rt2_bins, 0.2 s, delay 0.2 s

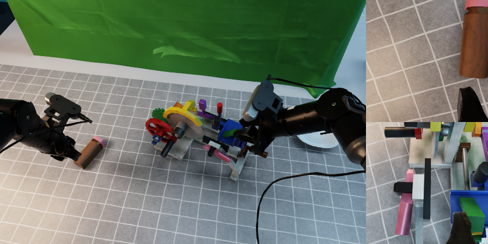R 459 -91 142, 25 63 -73, 95 -32 4, 31. L 357 327 102, 24 4 -97, -32 -94 -12, 22. Camera 93 -7 661, 57 9 -82, 16 -99 0

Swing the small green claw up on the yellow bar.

0 128 128 128 128 128 128 180 128 128 128 129 128 128 199
